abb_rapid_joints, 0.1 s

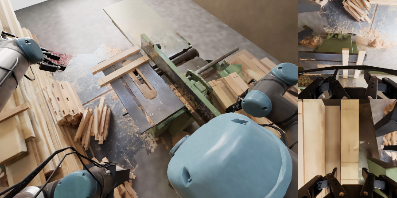R joints 41 -101 134 -123 -90 -72, 327 -429 104, 0 0 -100, -38 92 0, 70. L joints 110 -86 106 -121 -124 70, 509 417 257, 34 -47 -82, 81 59 0, 71. Camera 73 3 753, 44 0 -90, 0 -100 0
T_ROB_R: MoveAbsJ [40.6,-101.0,133.9,-122.9,-90.2,-71.7], vmax, fine, tool0;
T_ROB_R: g_MoveTo 70.4;
T_ROB_L: MoveAbsJ [109.9,-86.4,106.3,-120.8,-123.6,70.4], vmax, fine, tool0;
T_ROB_L: g_MoveTo 70.7;

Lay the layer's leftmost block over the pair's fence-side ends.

T_ROB_R: MoveAbsJ [40.7,-100.3,134.4,-124.1,-90.2,-71.6], vmax, fine, tool0;
T_ROB_R: g_MoveTo 29.8;
T_ROB_L: g_MoveTo 70.5;
